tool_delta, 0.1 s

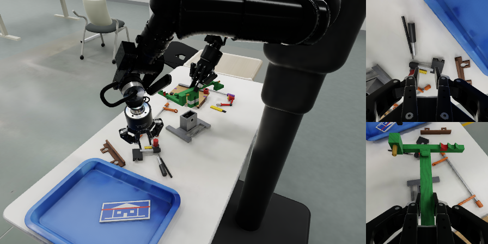R 48 497 889, -46 79 -40, -63 3 78, 23. L -123 560 631, 1 97 25, -94 9 -33, 31. Camera 677, 0 60 80, 100 -1 0

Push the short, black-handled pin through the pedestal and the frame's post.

R514491517498499489477 L499500500500500500501
